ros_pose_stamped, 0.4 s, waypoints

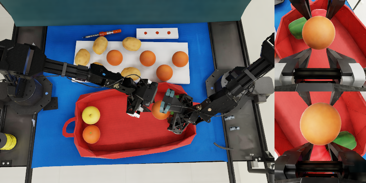R -132 -170 111, 16 39 -91, 92 -39 0, 34. L -100 -93 128, -27 -62 -74, -92 40 0, 35. Camera -300 -30 977, 30 -1 -95, -2 -100 0
right_pose: {position: {x: -0.1324, y: -0.1702, z: 0.1115}, orientation: {x: -0.815, y: -0.537, z: -0.180, w: 0.121}}
right_gripper: {position: 0.0338}
left_pose: {position: {x: -0.0997, y: -0.0931, z: 0.1276}, orientation: {x: 0.510, y: -0.780, z: 0.198, w: 0.305}}
left_gripper: {position: 0.0348}

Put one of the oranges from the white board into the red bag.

right_pose: {position: {x: -0.1286, y: -0.1622, z: 0.0640}, orientation: {x: -0.812, y: -0.537, z: -0.194, w: 0.122}}
left_pose: {position: {x: -0.1034, y: -0.0910, z: 0.0711}, orientation: {x: 0.513, y: -0.783, z: 0.195, w: 0.294}}
left_gripper: {position: 0.0340}
